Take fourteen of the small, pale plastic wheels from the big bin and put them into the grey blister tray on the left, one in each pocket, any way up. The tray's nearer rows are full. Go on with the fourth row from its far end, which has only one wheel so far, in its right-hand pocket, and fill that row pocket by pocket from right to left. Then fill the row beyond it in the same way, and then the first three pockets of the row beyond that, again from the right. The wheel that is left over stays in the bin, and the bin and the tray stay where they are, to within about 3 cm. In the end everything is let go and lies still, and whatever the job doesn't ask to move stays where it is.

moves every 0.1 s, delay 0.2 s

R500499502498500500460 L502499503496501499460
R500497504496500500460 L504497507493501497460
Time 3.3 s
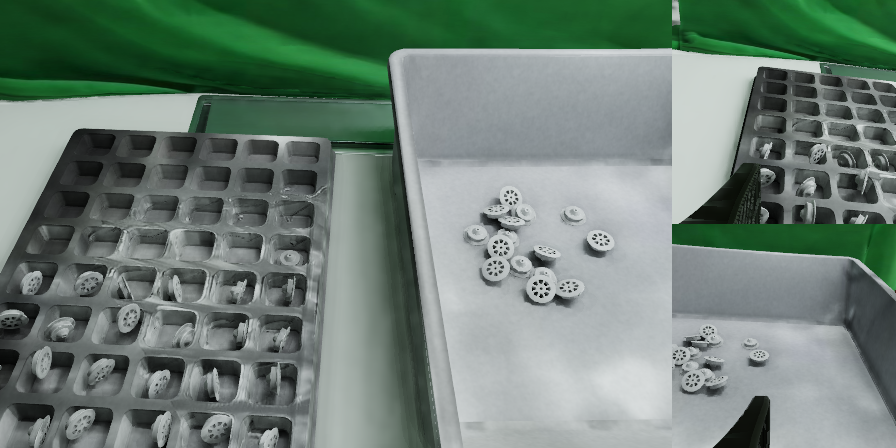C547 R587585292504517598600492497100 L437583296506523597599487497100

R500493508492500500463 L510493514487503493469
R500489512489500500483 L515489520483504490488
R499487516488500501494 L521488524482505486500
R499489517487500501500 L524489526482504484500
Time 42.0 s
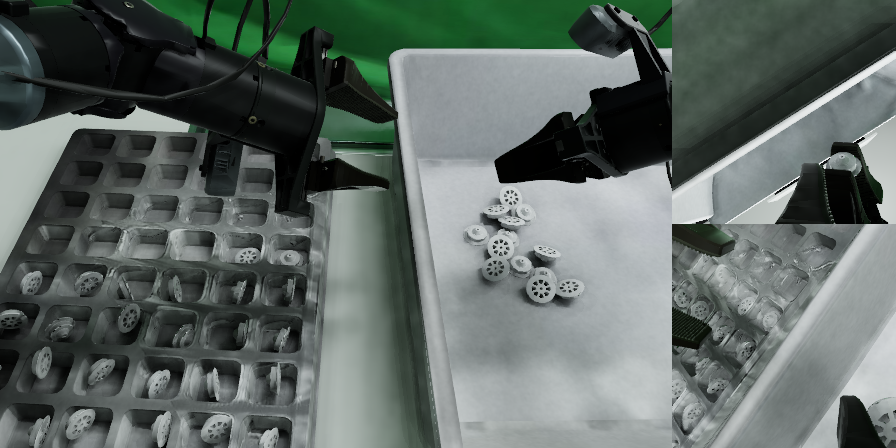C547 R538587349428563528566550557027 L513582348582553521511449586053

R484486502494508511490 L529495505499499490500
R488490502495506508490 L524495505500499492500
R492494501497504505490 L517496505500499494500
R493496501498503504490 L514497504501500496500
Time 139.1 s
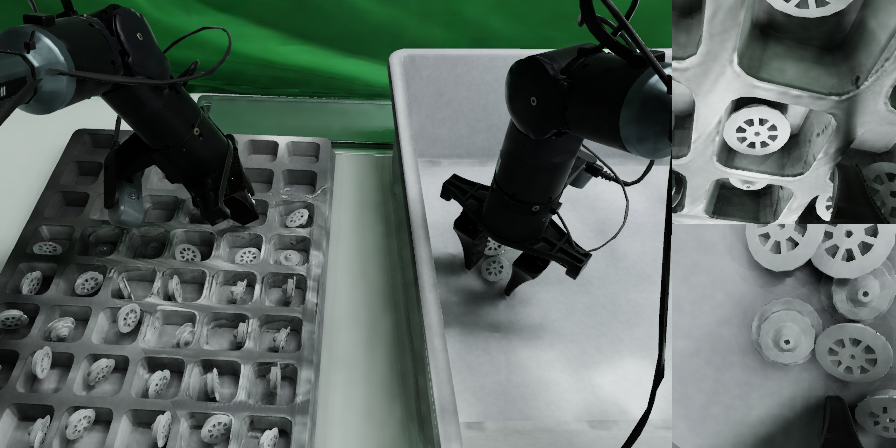C547 R542621345499600502574502433039 L478617364540591511475499597027

R501500502499500500468 L500501500500500500511
R501500501499500500482 L500501500500500500508
R501500501500500500483
R502500499499500500483
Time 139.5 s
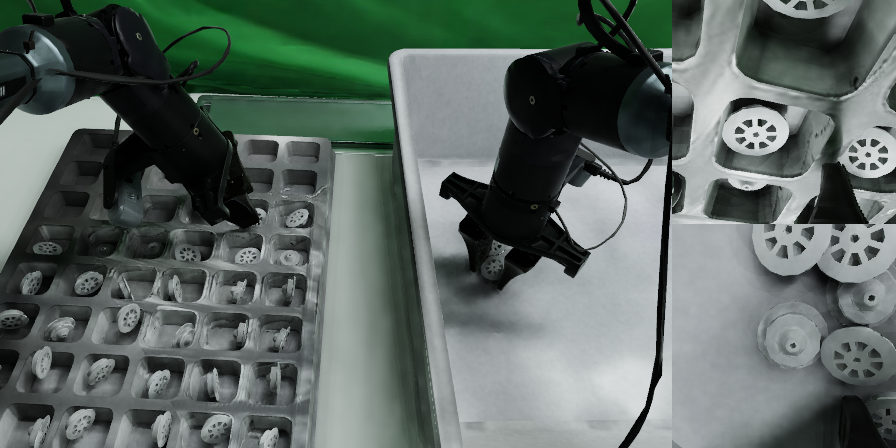C547 R542621346498600502574503433025 L478617364540591511475499597037

R502500499
R502500499
R502500499
R502500498
R502500498
R502500498
R502500498
R502500498
R502500498
R502500498
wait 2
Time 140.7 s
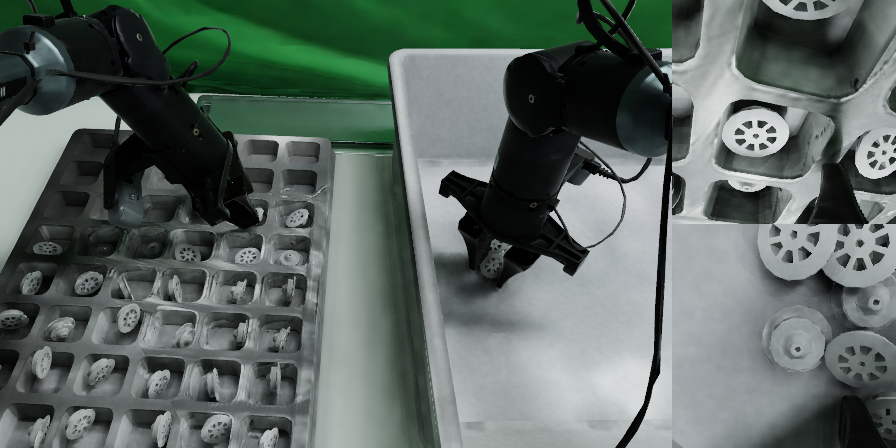C547 R542621346498600502574503433025 L478617364540591511475499597037

R500491499501499502490 L501492500501500499517
R500481499503498504490 L502484500503501499517
R499472499504493510490 L506472498506503496508
R497467499505488515490 L510460496509506493500
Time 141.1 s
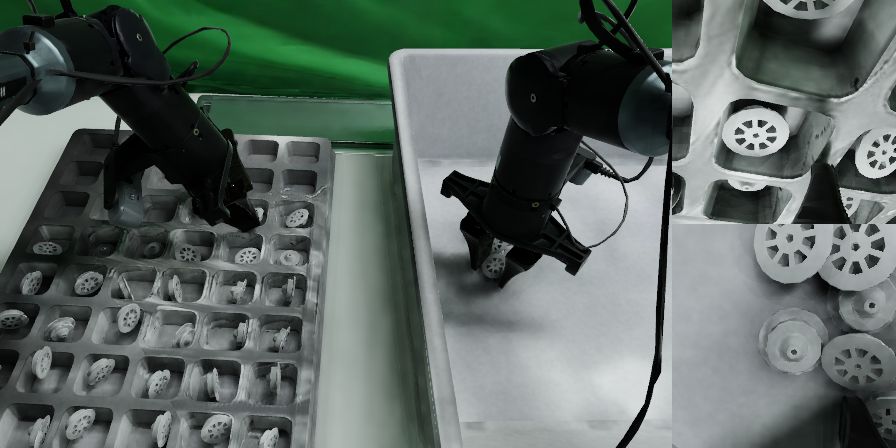C547 R543621346498600502574503433025 L478617364540591511475499597049

R495468500506485518490 L515456495511507490500
R493470500507483519490 L518458494512508489500
R492472501509483519490 L521463493512509489500
R492472502511483519490 L522466492511509490500
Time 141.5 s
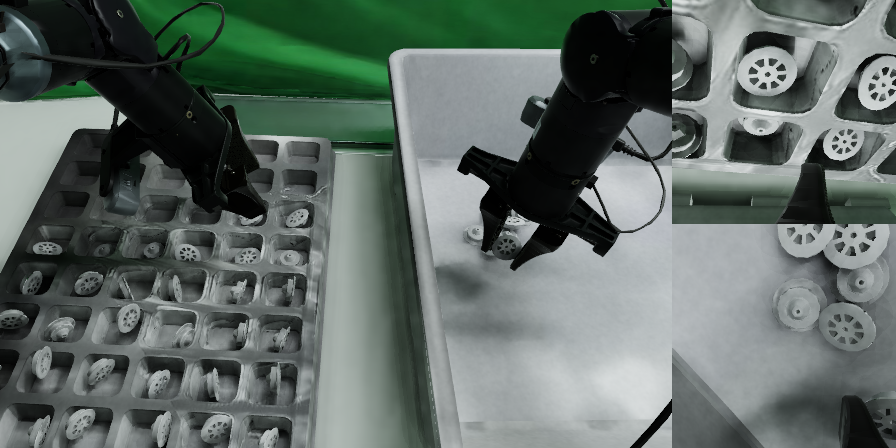C547 R543612345484599504581516443025 L481608362548586515480493598053

R492472503512484518490 L524468492511509490500
R492472504514485518490 L525469491511510490500
R491473504515485517490 L528471489512510490500
R491473505517486517490 L529472488512510490500
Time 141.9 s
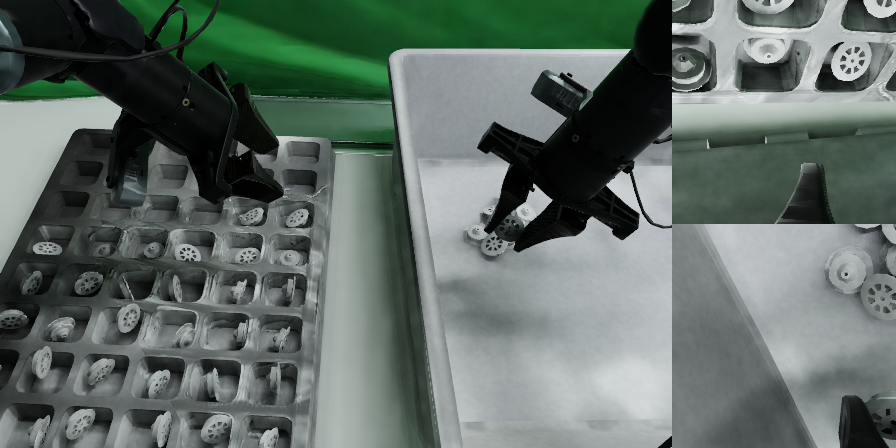C547 R542604345463593507585537461025 L487600360559578519488485598053

R491473505518487516490 L531473488512510490500
R492472505520487515490 L531473488512510489500
R491472506521488514490 L532474488512510489500
R491472506522489513490 L533474487512510490500
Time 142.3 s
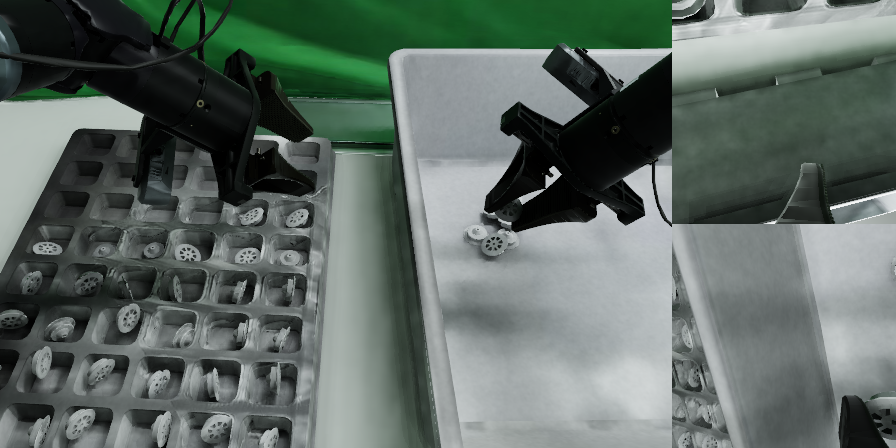C547 R539598346445583513581556482025 L496593357569569520496476597053

R489472507523490512490 L535475488512510490500
R489472507523491511490 L536475488513509490500
R486473508524492511490 L538476490513509490500
R485473509524492510490 L540477491513509490500
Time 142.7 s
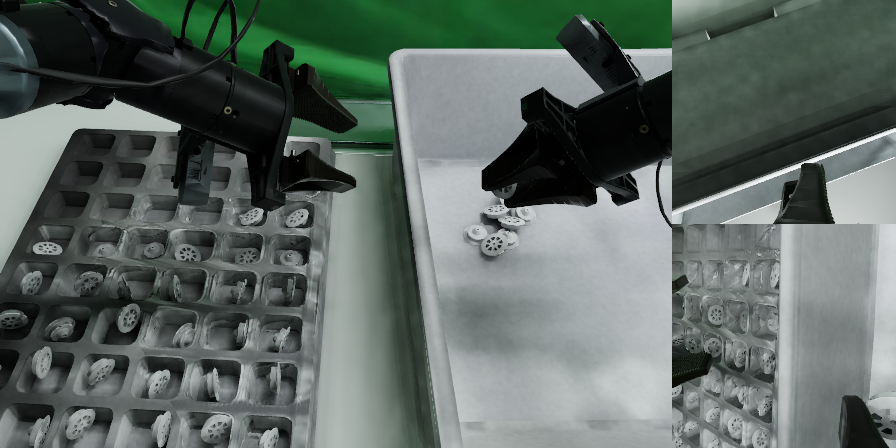C547 R537590347432570521573568506025 L506588353578559520503465594053

R486478509521494508490 L540480493512509491500
R488482508516496505490 L537485495510508493500
R490486506512497504490 L531489498508506494500
R492489504508498503490 L523491499506504496500
